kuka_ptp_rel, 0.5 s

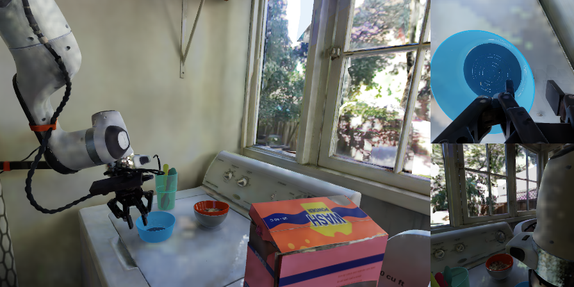R joints 7 10 19 -138 -40 154 0, 478 223 42, 25 -12 -96, -83 49 -28, 38. Camera 258 -485 422, 56 81 -16, 83 -56 7

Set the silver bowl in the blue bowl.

PTP_REL {A1 -2.36, A2 5.06, A3 -0.46, A4 16.59, A5 9.85, A6 -10.84, A7 -15.04}
GRIP(42.9)
